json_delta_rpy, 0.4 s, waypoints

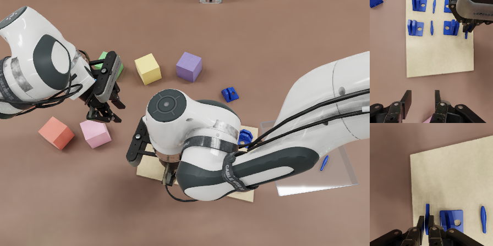R 295 94 38, 0 3 -100, 98 -22 -1, 8. L 424 255 118, -5 -36 -93, -99 13 0, 36. Camera 2 13 876, 46 7 -88, 5 -100 -5

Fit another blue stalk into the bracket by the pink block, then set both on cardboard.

{"right": {"position": {"x": -3.7, "y": -8.7, "z": -17.1}, "rotation": {"roll": -1.4, "pitch": 0.4, "yaw": 0.1}, "grip": 0.00}, "left": {"position": {"x": -2.6, "y": 0.2, "z": 2.9}, "rotation": {"roll": -0.5, "pitch": -0.1, "yaw": 0.4}, "grip": 0.41}}
